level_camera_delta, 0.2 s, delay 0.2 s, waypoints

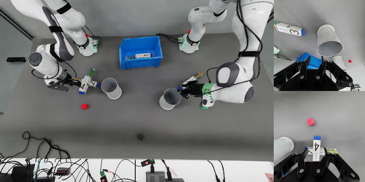R -506 774 332, -1 100 2, -98 -1 18, 66. L 276 718 275, -47 79 39, -64 0 -77, 47. Camera 941, -4 94 34, 100 4 0

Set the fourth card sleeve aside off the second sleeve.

R510561533498507499501 L484516507503491503499
